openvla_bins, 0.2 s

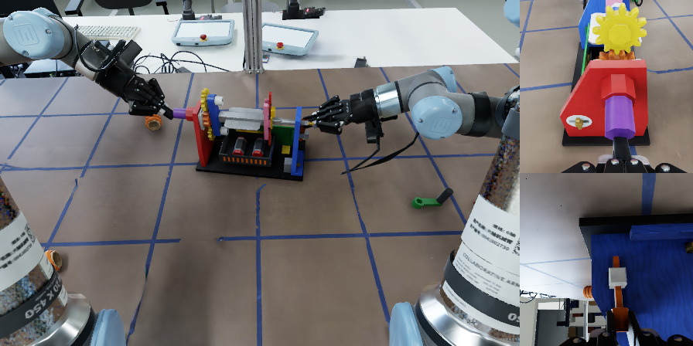R 125 -133 771, -89 18 43, -16 74 -65, 14. L -227 -149 749, 75 52 41, -17 75 -64, 0. Camera 612, -2 -65 -76

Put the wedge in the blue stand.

127 129 129 128 128 128 0 128 128 128 128 128 128 1
